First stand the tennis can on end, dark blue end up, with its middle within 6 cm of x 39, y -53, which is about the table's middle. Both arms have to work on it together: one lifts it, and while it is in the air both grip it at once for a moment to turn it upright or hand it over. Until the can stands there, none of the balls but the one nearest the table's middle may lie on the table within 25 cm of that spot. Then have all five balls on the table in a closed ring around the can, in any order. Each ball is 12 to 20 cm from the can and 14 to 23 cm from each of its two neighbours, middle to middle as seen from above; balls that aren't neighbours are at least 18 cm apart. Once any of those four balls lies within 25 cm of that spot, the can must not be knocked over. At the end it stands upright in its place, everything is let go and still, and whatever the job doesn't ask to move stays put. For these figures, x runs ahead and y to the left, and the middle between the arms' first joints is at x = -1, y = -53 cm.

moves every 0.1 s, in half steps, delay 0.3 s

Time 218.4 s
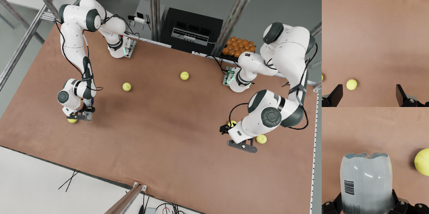C572 R368826342501600506400500506076e395697437 L590739288496600495404497529089e653683393

R572464500522540495490 L436516573497498503500
R578470498520540491490 L436514573498498505500
R584478497520542486490 L436514573500498509500
R592484496519542485490 L436514573501496513500
R596490494519544483490 L436514573502496514500
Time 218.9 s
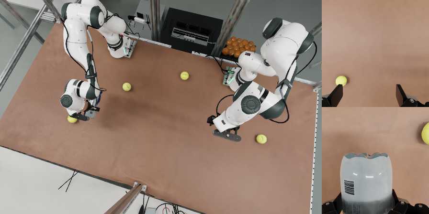C572 R381817346503598520405497530076e399696438 L576743300496600495404498529089e652682397

R599496491520544480490 L436514573503496516500
R602502487519544478490 L436514573503498516500
R602504487518542477490 L436514573503498516500
R603506486515542476490 L436514573503496516500
R603506486515544476490 L436514573503496516500
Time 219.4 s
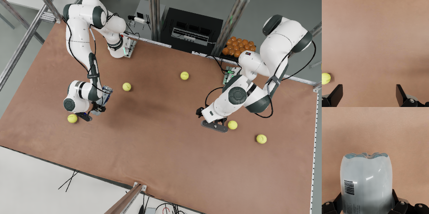C572 R397812350516594531416496555076e401696437 L562747312489599498405490529089e652682400

R604504488514544474490 L436512573503496516500
R605504490514544474490 L436512573503498516500
R604506493514544472490 L438512572503498516500
R606508496514544472490 L438512572503496516500
R605508499511544471490 L437512570503496516500
